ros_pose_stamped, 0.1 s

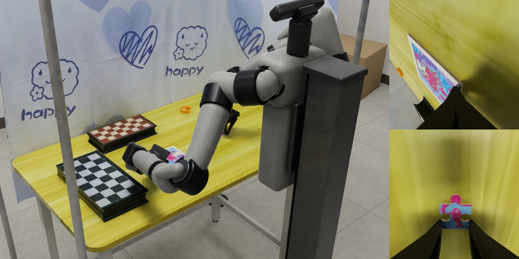R 416 -144 14, -1 1 -100, 100 -1 -1, 28. L 371 184 13, 35 -67 -66, -9 68 -73, 0. Camera -818 1024 969, 67 -55 -49, -64 -77 0
right_pose: {position: {x: 0.4162, y: -0.1444, z: 0.0143}, orientation: {x: -0.712, y: -0.702, z: -0.001, w: 0.005}}
right_gripper: {position: 0.0284}
left_pose: {position: {x: 0.3711, y: 0.1842, z: 0.0129}, orientation: {x: -0.111, y: 0.903, z: -0.387, w: 0.149}}
left_gripper: {position: 0.0000}

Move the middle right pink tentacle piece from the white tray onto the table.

right_pose: {position: {x: 0.4160, y: -0.1445, z: 0.0135}, orientation: {x: -0.712, y: -0.702, z: -0.001, w: 0.005}}
right_gripper: {position: 0.0388}
left_pose: {position: {x: 0.3575, y: 0.1862, z: -0.0069}, orientation: {x: -0.118, y: 0.911, z: -0.372, w: 0.130}}
